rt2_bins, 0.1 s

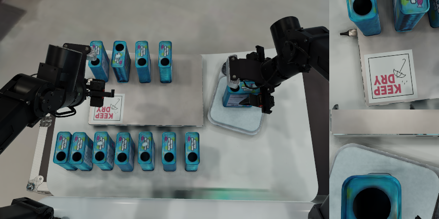R 344 -161 113, -1 46 -89, 100 0 -1, 65. L 312 224 180, 46 -4 -89, -10 -100 -1, 51. Camera 0 1 872, 36 5 -93, 3 -100 -4

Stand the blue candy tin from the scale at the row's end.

0 128 128 128 127 128 128 6 128 128 128 128 128 128 108
